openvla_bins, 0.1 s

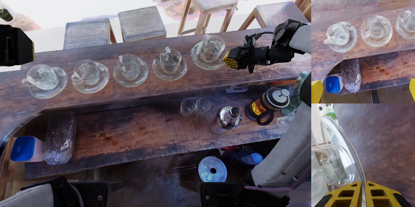R 266 -167 625, -73 -7 68, 53 56 64, 2. L -297 -96 315, -3 -6 100, 100 0 3, 94. Camera 708, 1 -40 -92

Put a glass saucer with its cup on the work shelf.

128 128 128 128 128 128 0 128 128 128 128 128 128 255
